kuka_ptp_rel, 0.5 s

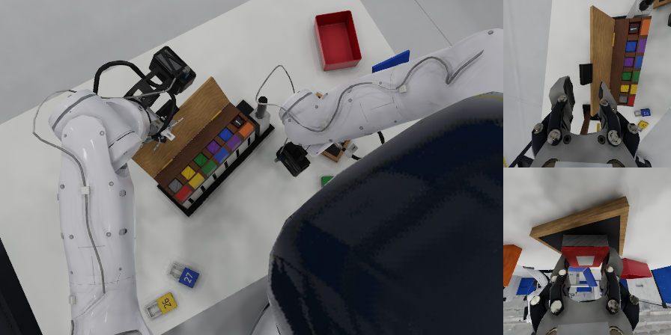R joints 13 -76 -46 -69 -26 -24 55, 408 -233 34, 3 -38 -93, 100 10 -1, 57. L joints 13 -75 -48 -65 54 -50 -71, 562 72 228, 25 -36 -90, -96 -23 -17, 43. Camera 260 71 1023, 16 -10 -98, -54 -84 0

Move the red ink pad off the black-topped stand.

R: PTP_REL {A1 -1.55, A2 -5.64, A3 4.81, A4 0.04, A5 4.94, A6 3.76, A7 7.49}
R: GRIP(15.6)
L: GRIP(41.6)
